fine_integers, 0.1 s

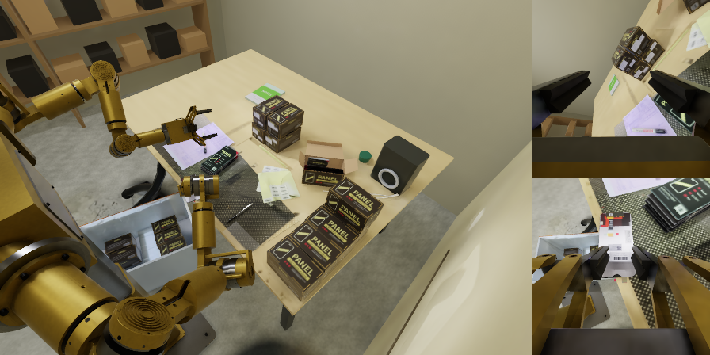R 416 106 35, 25 56 -79, 91 -41 0, 36. L 626 187 242, 95 3 -30, -24 -53 -82, 90. Camera 133 -643 983, 45 47 -76, 72 -69 0
41597,10593,3548,-22488,-14516,-7656,3617,62579,18715,24211,-18796,10221,-13630,8981

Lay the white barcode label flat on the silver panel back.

41518,10531,3322,-22524,-14574,-7638,3244,62662,19020,24296,-18784,10271,-13697,9100
